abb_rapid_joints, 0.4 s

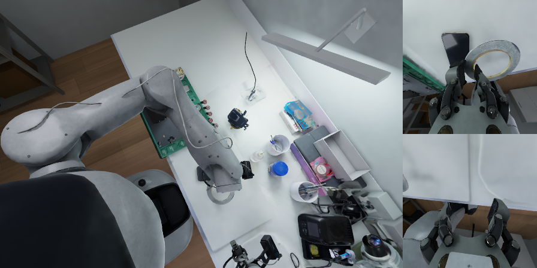R joints 49 -47 -82 -124 59 22 16, 270 -258 101, 0 14 -99, 0 -99 -14, 90. L joints 8 -75 11 -91 -10 56 -59, 336 14 81, 0 0 -100, -31 -95 0, 16. Camera 251 9 911, 13 25 -96, 89 -45 0
T_ROB_R: MoveAbsJ [48.9,-47.2,-81.8,-124.4,58.8,22.4,16.1], vmax, fine, tool0;
T_ROB_R: g_MoveTo 89.6;
T_ROB_L: MoveAbsJ [7.8,-74.5,11.1,-91.4,-9.9,56.5,-58.7], vmax, fine, tool0;
T_ROB_L: g_MoveTo 16.2;

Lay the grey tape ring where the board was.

T_ROB_R: g_MoveTo 90.0;
T_ROB_L: MoveAbsJ [11.3,-82.7,12.2,-84.6,-10.5,57.1,-55.6], vmax, fine, tool0;
T_ROB_L: g_MoveTo 0.0;
